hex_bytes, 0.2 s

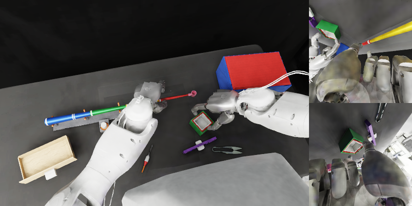R 189 820 281, -29 93 -22, 61 0 -79, 61, tips -49 -60 201, -46 -131 200, -19 -77 100, 0 -79 94, 19 -84 81. L 32 790 362, 30 93 22, -19 -17 97, 30, tips -43 79 196, -42 117 197, -17 76 101, 2 78 95, 22 81 85. Camera 875, 0 92 39, 100 0 0

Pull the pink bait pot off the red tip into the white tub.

802801800800800800512800800800800800800800800800800800800800800800800800800800800800B15800800800800800800800800800800800800800800800
